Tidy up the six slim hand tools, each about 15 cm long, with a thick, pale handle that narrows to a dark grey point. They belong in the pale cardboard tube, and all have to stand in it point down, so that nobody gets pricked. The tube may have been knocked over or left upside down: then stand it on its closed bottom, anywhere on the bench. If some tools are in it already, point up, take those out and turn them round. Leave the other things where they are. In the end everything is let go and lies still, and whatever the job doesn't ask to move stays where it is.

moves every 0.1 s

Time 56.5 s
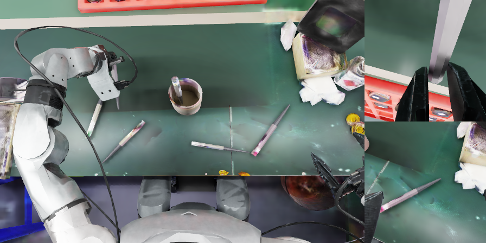C583 R565628256466558574591501541083e567621188 L446664311508592537405518477013e437605254

L505496502
L505497502
L504497502
L502498501
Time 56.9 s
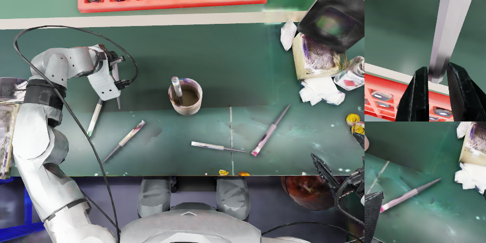C583 R565628256466558574591501541083e567621188 L447663311510592538405519477013e437605254

L502498501
L501499501
hold
hold
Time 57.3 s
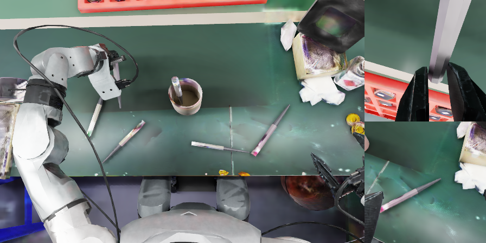C583 R565628256466558574591501541083e567621188 L448663311511592538405520477013e437605254

hold
hold
L500497500505505497490
L501494500511510494490
L504491499515514492490
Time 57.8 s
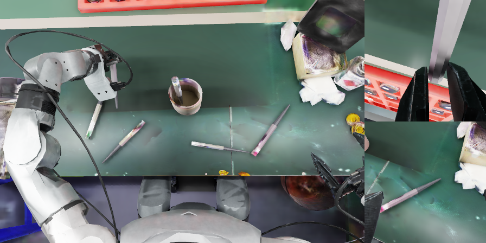C583 R565628256466558574591501541083e567621188 L447662311515589542405525482013e434604252

L508489499516515491490
L511485498517515491490
L510483497517515491490
L513479496518515491490
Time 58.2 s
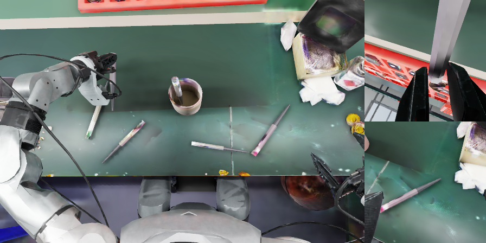C583 R565628256466558574591501541083e567621188 L449657310536576555408538507013e426604244

L514477496518514491490
L516474494519514491490
L518471492519514491490
L519468491520513491490
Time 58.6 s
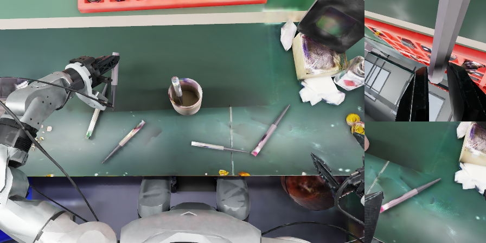C583 R565628256466558574591501541083e567621188 L453650307551561561414544527013e421603238

L521466490520513490490
L523463488520513490490
L524462487520513490490
L525461485520512490490
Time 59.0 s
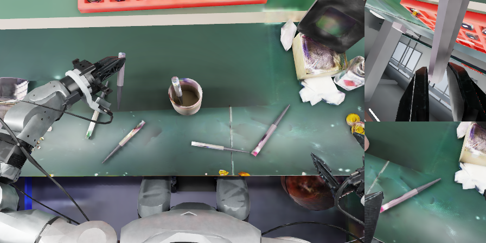C583 R565628256466558574591501541083e567621188 L460640303566541563426546549013e419602232

L526460484520512490490
L527459483520511490490
L529458482520511490490
L529460481520511489490
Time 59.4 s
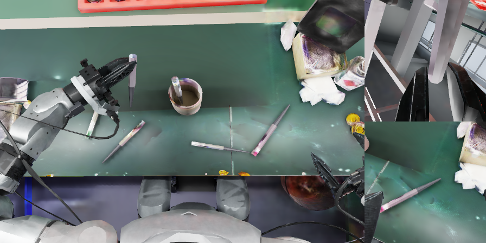C583 R565628256466558574591501541083e567621188 L470625296580515559441541570013e417601229

L529461481520511489490
L528463481519511489490
L528465480519511489490
L526470481519510488490
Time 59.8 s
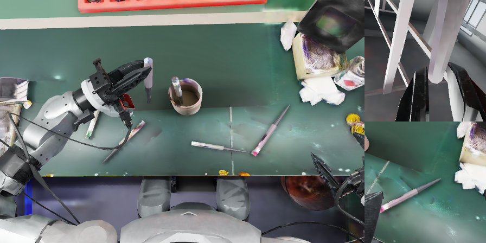C583 R565628256466558574591501541083e567621188 L480613290587491548456532584013e418603229

L524473482519510488490
L521479484519510487490
L517483485518510488490
L511493490517509488490
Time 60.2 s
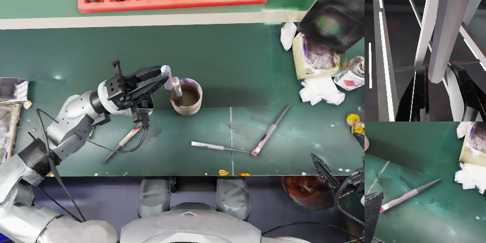C583 R565628256466558574591501541083e567621188 L488607285589471534471521593013e420610233

L506500493517509488490
L501509496511505492490
L497514499505501498490
L497518499
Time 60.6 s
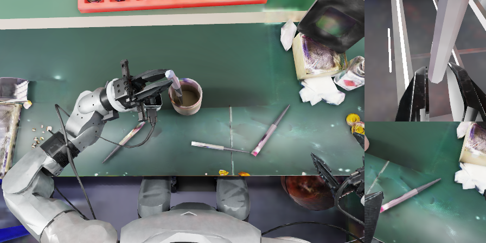C583 R565628256466558574591501541083e567621188 L490609284588457522480510598013e425619237

L499520498
L499525498
L499527498
L499530498
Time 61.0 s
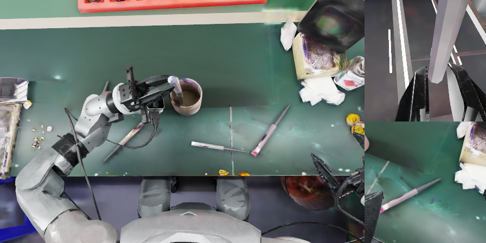C583 R565628256466558574591501541083e567621188 L490617284588457522481511598013e427623237

L499531498
L498521498
L498519498
L499519497
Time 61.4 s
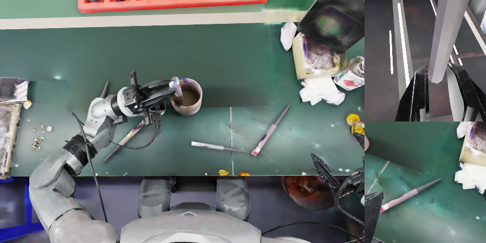C583 R565628256466558574591501541083e567621188 L490625283588457522481510598013e430628237

L499520498
L499514498
L498512498
L499511498
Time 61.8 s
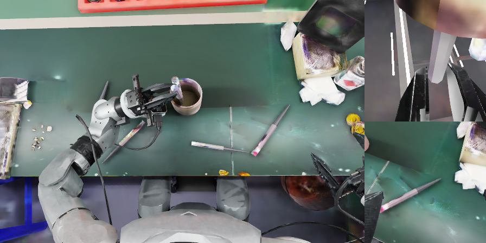C583 R565628256466558574591501541083e567621188 L490630283588458521481509598013e433631237

L499511498
L498510498
L498509498
L498509499
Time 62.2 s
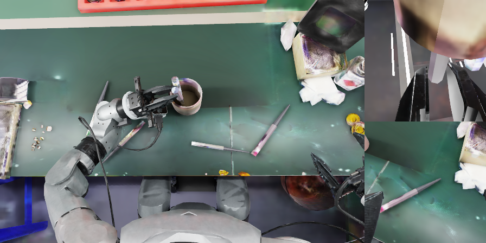C583 R565628256466558574591501541083e567621188 L490634283588458521481509598013e435633237

L498507499
L498505499
L498502498
L499501498
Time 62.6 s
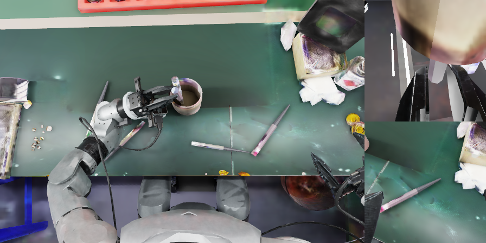C583 R565628256466558574591501541083e567621188 L490635283588458521481509598013e436633237

L499501498
L499501498
hold
hold
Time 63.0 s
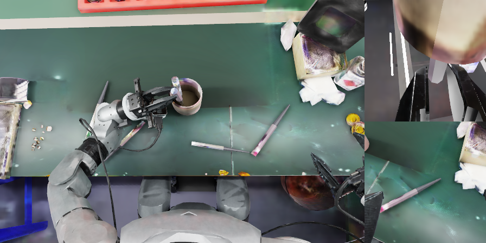C583 R565628256466558574591501541083e567621188 L490636283588458522480510598013e436634236

hold
hold
hold
L500500500500500499514
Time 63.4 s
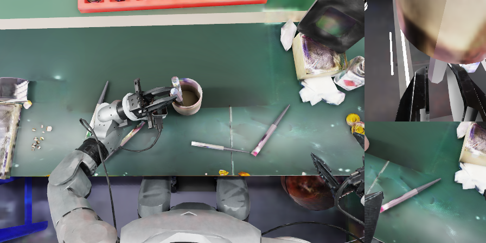C583 R565628256466558574591501541083e567621188 L490635283588457522480510598013e436634236

L500500500500500499512
L500500500500500500508
hold
hold
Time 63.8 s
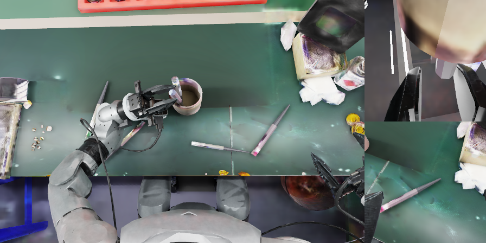C583 R565628256466558574591501541083e567621188 L490635283587456522481510598023e436634236

hold
L490502497
L480504494
L478504496495498505513
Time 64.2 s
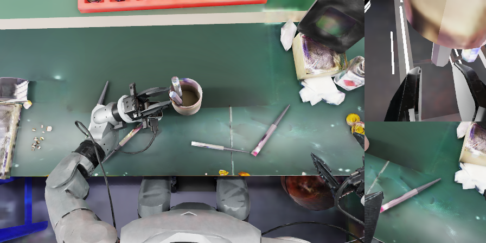C583 R565628256466558574591501541083e567621188 L487636281588457521481510598023e435634235

L483503499489497511513
L490503498485497514507
L496505495484499514500
L496507496484498514500
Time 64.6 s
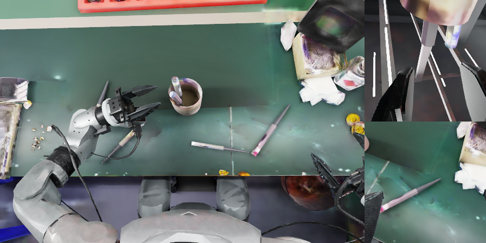C583 R565628256466558574591501541083e567621188 L480638282592479533472521594035e424623231

L494508498483498514500
L494507499483497514500
L493508499483497514500
L492510499484496514500
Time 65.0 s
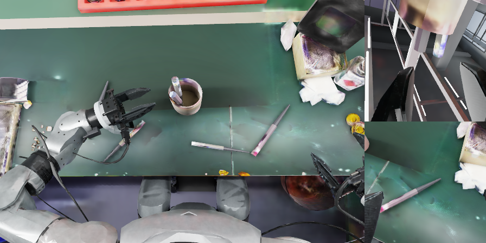C583 R565628256466558574591501541083e567621188 L477641281592503538463533587035e419613228

L491511499483496514500
L489511500483495515500
L487511500483495515500
L487512500483495514500
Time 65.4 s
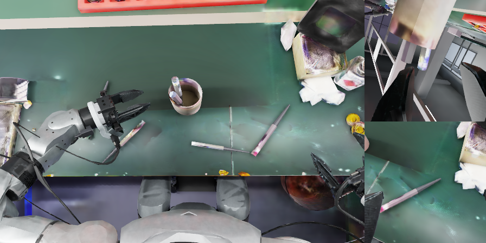C583 R565628256466558574591501541083e567621188 L473644281588526540453539579035e417605227

L486513499483494514500
L484514499483493514500
L482514498483493515500
L480515497483493515500
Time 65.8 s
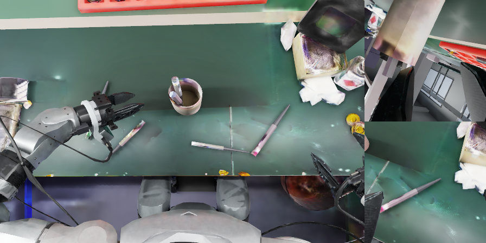C583 R565628256466558574591501541083e567621188 L468648281579548538440543568035e417600227

L478515496483493515500
L476515495484492515500
L474514495484491516500
L472514494485491517500
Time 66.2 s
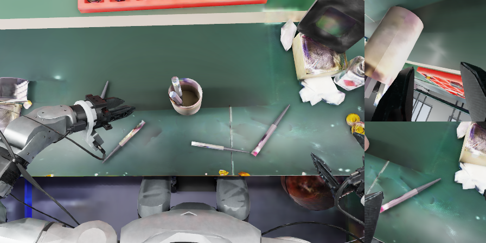C583 R565628256466558574591501541083e567621188 L460654279562572532426541554035e417597228

L470514492485491516500
L468515490486491516500
L467515488486491517500
L465514486487492518500
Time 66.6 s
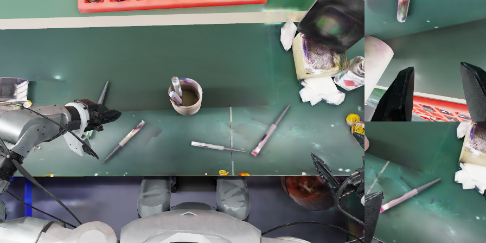C583 R565628256466558574591501541083e567621188 L451658276545586525415532542035e417596229

L465513484488492517500
L475508489492494512500
L477506490494495511500
L478505491495496511500
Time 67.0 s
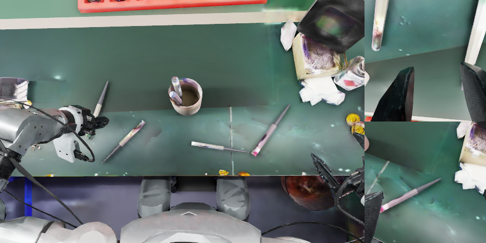C583 R565628256466558574591501541083e567621188 L441662271526595517408519534035e418596229

L478505490495496510500
L482504492496496508500
L484503493497497508500
L486502494498498508500
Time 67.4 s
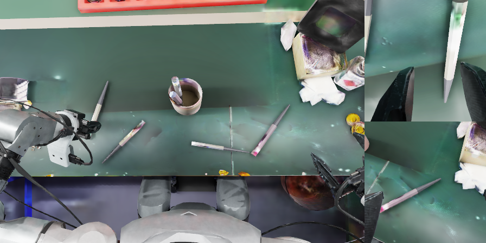C583 R565628256466558574591501541083e567621188 L435664268516598514405511531035e417595229

L488501495498498507500
L489501496498499506500
L490501496498499506500
L490501496499499506500
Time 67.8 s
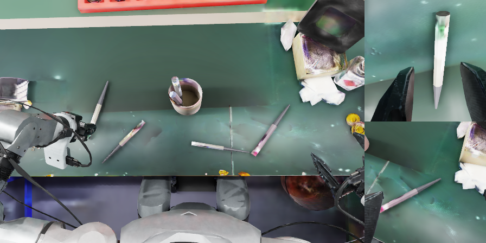C583 R565628256466558574591501541083e567621188 L432664267509599512405505530035e417595228

L491501496499499506500
L495501497499499503500
L496500498
L498500500
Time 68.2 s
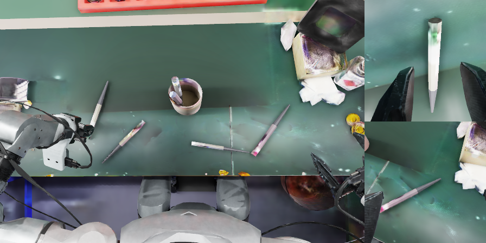C583 R565628256466558574591501541083e567621188 L430664266505599511405501530035e417595228

L498500500
L498500500
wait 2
L499509498
L499519496500499501500
L499523498
L499521501
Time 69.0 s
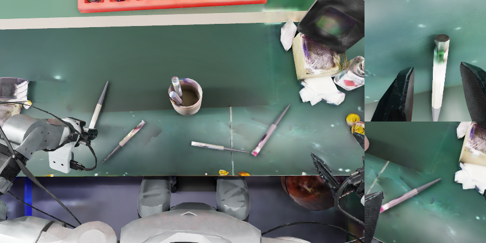C583 R565628256466558574591501541083e567621188 L431670264505599510404502529035e417597229

L498515503
L497512502
L497507502501500502493
L497505501500500502493
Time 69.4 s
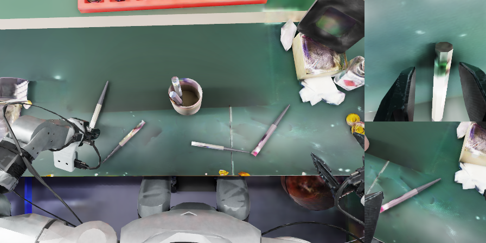C583 R565628256466558574591501541083e567621188 L431674265505599510404502529031e418599230

L497502501500500501467
L498501500500500501470
L498501500500500501486
L498501499500500501489
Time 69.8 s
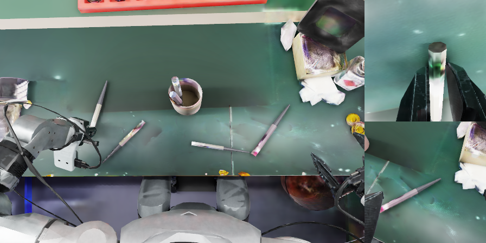C583 R565628256466558574591501541083e567621188 L431674265504599511404501529012e418600230

L498500499500500500489
L499501499500500500489
L499493499
L499485500
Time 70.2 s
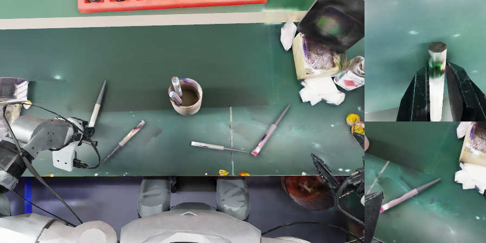C583 R565628256466558574591501541083e567621188 L429673265503599511404500528012e418599230

L501472500
L504463501
L504473500
L505489498
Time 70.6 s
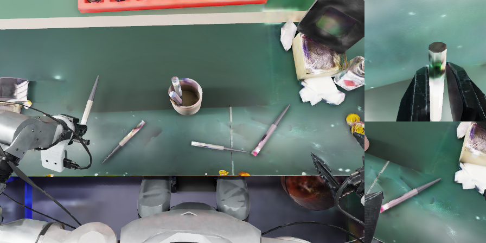C583 R565628256466558574591501541083e567621188 L429664265502599511404499528012e417594228

L504498499
L503498501
L503498501
L503498501
L503499501
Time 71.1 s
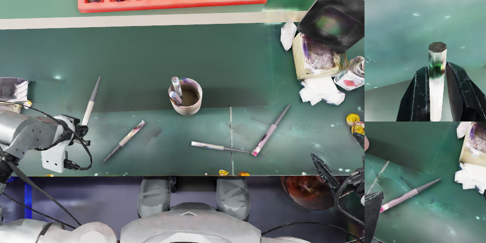C583 R565628256466558574591501541083e567621188 L430663265503599511404500528012e417594228

hold
hold
hold
L502498501499493496490
L504496501498486492490
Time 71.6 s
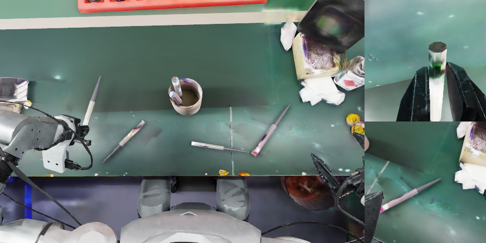C583 R565628256466558574591501541083e567621188 L430663265505599510404502527012e417594228

L507495502498481489490
L510494503497480488490
L513493503497480488490
L515493503496479489490
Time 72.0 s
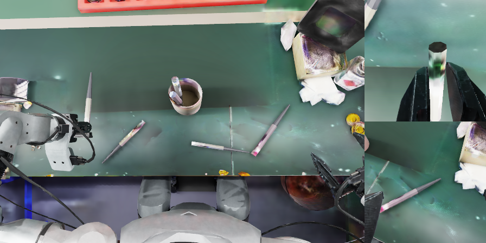C583 R565628256466558574591501541083e567621188 L434661266515598509401515501012e417594228

L519492503495479489490
L520491505495479488490
L524490506494479488490
L526489506494479488490
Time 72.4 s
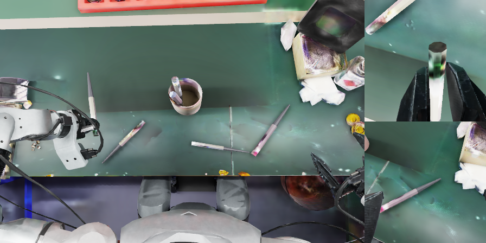C583 R565628256466558574591501541083e567621188 L440658267525597507406526476012e417594228

L529487507493479488490
L530485506493480488490
L532483507492480488490
L534481507492480488490
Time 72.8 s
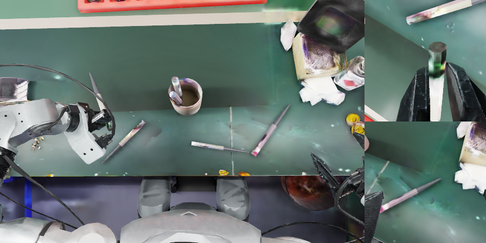C583 R565628256466558574591501541083e567621188 L450653269534594507419533452012e418594229

L534479508491480488490
L536478508491481488490
L536476508490481487490
L537473509490481487490
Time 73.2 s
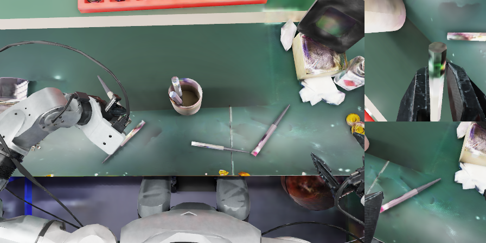C583 R565628256466558574591501541083e567621188 L462645272545589507437537431012e418593231

L536471510490481487490
L536469510490482487490
L535467510489483487490
L535466510489483486490
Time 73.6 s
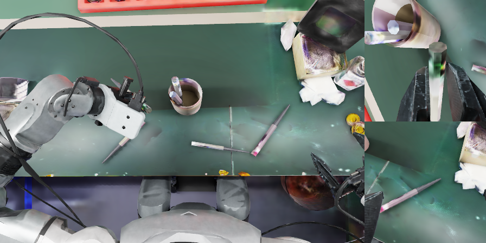C583 R565628256466558574591501541083e567621188 L473636275555583507456535417012e420592234

L533465510489483486490
L532464511490483485490
L531463511491484485490
L529462511491484484490e509499515
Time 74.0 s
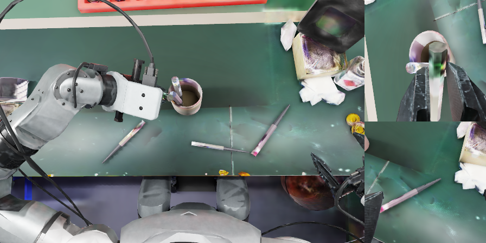C583 R565628256466558574591501541083e567621188 L487622278568573508481528406012e423590240

L526462512491484484490e509499514
L525461513493484483490
L522463512494484483490
L520465511494485482490
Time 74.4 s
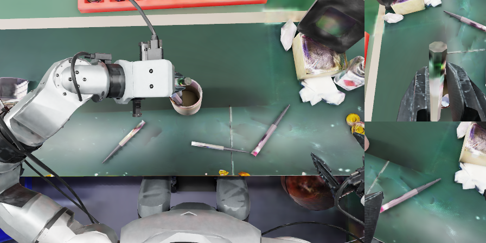C583 R565628256466558574591501541083e567621188 L495611282578560516504520402012e426590244

L517469510495486481490
L516472510497486481490
L513479508498486481490
L512484506499486481490
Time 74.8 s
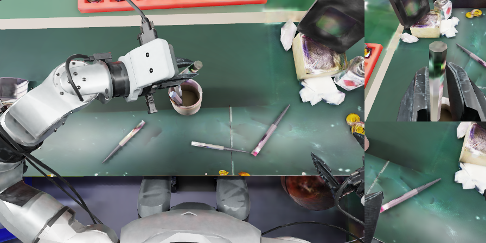C583 R565628256466558574591501541083e567621188 L500604285585544528526510404012e426591244

L509493503501487482490
L507499503503488482490
L505504501503493488490
L504504500504497494490
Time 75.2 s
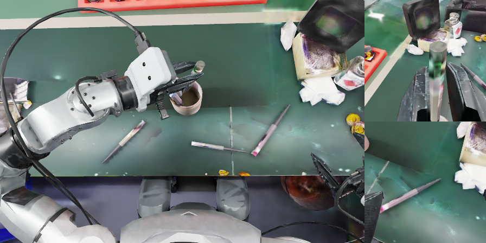C583 R565628256466558574591501541083e567621188 L502607286587531538539503408012e424597242

L503508501504499498490
L501516502503500499490e500516500
L501521502e500520499
L501521502504500500490
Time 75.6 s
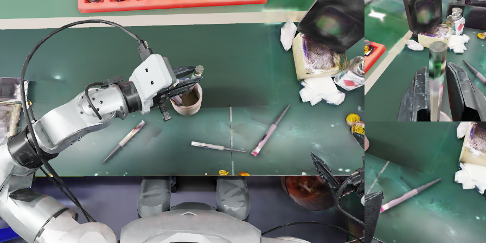C583 R565628256466558574591501541083e567621188 L502615286587530540541502409012e423603241

L502521502505500500490
L502524501504501500490
L502516500503501500490
L501513502504501499490
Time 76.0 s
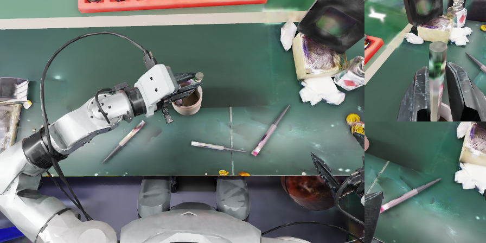C583 R565628256466558574591501541083e567621188 L502623286587530539540503409012e423608241

L502513502503500499490
L501515502
L501509501
L501507501
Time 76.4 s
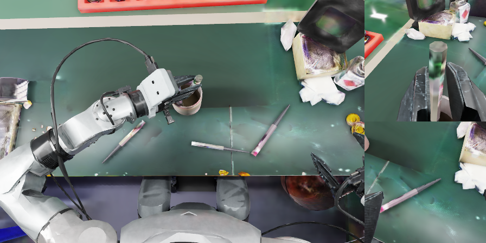C583 R565628256466558574591501541083e567621188 L502629287587529541541504409012e424611240

L502506500
L502506500
L502505500
L502505500
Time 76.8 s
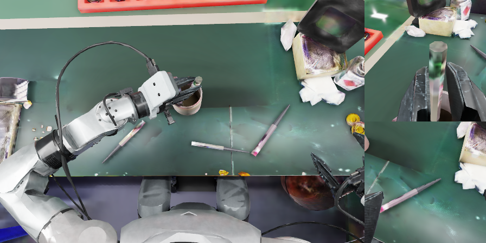C583 R565628256466558574591501541083e567621188 L502632287587529541541504409012e424613240

L502505500
L502504500
L502501500
L502498500
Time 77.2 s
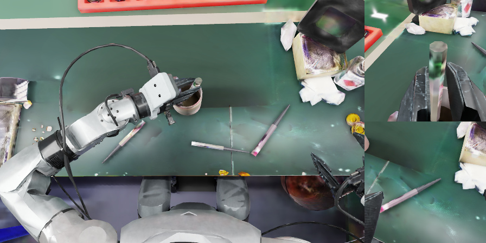C583 R565628256466558574591501541083e567621188 L502634287586529541542504409012e424614239

L503497500
L503497499
L502497499
L502497499
